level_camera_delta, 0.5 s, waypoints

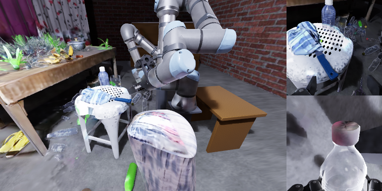R 45 652 1226, 44 87 -23, 52 -46 -72, 63. L -33 259 561, -49 57 66, 75 -11 65, 87. Camera 778, 0 47 88, 100 0 0

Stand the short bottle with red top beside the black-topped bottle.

R395494392563521457459 L500500500500500500501
